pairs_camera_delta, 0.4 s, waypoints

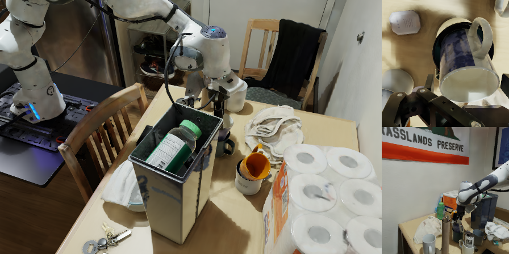R 106 -22 1080, 12 71 69, 9 -70 71, 88. Camera 891, 1 -71 -70

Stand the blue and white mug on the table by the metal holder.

position x=+2 y=+17 z=+17 rotation rx=+0.0 ry=-0.3 rz=-0.7
